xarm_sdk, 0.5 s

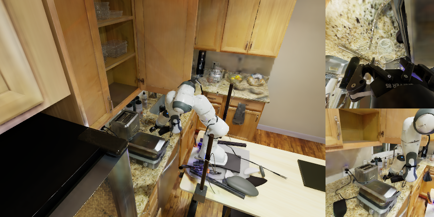R 507 -91 125, 45 -28 -85, 53 85 0, 85. Camera -59 1104 1226, 32 -78 -55, -93 -38 0
arm.set_servo_cartesian([506.5, -90.7, 125.3, 179.8, 32.2, 148.1])
arm.set_gripper_position(850)

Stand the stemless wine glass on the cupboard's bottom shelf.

arm.set_servo_cartesian([528.5, -101.0, 90.0, 179.6, 32.9, 149.3])
arm.set_gripper_position(849)
